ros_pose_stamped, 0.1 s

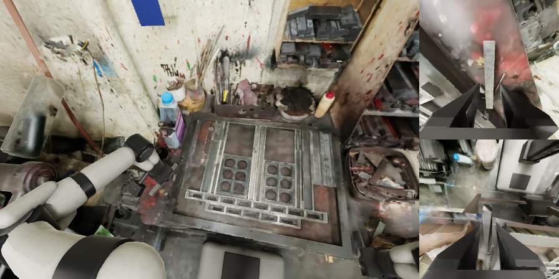R 183 -325 14, 0 0 -100, -13 99 0, 28. L 347 333 11, 0 0 -100, 47 88 0, 40. Camera 123 43 735, 48 17 -86, 17 -98 -10
right_pose: {position: {x: 0.1827, y: -0.3251, z: 0.0139}, orientation: {x: 0.064, y: -0.998, z: -0.002, w: 0.001}}
right_gripper: {position: 0.0278}
left_pose: {position: {x: 0.3474, y: 0.3329, z: 0.0112}, orientation: {x: 0.241, y: 0.971, z: 0.000, w: 0.002}}
left_gripper: {position: 0.0395}

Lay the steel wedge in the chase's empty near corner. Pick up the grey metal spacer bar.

right_pose: {position: {x: 0.1831, y: -0.3259, z: 0.0118}, orientation: {x: 0.065, y: -0.998, z: 0.003, w: 0.001}}
right_gripper: {position: 0.0288}
left_pose: {position: {x: 0.3471, y: 0.3328, z: 0.0095}, orientation: {x: 0.241, y: 0.970, z: 0.003, w: 0.003}}
left_gripper: {position: 0.0402}
